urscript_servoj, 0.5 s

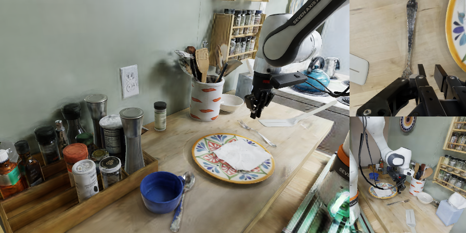R joints -9 -21 -6 -166 -4 147 3, 333 -86 94, 0 -1 -100, 26 97 -1, 21. Camera 29 666 463, 62 -64 -46, -70 -71 4
servoj([-0.1594, -0.3583, -0.1018, -2.8913, -0.0694, 2.5632, 0.0469])
rq_move(195)

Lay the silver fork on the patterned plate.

servoj([-0.1841, -0.1968, -0.1607, -2.8887, -0.0475, 2.7177, -0.0025])
rq_move(154)
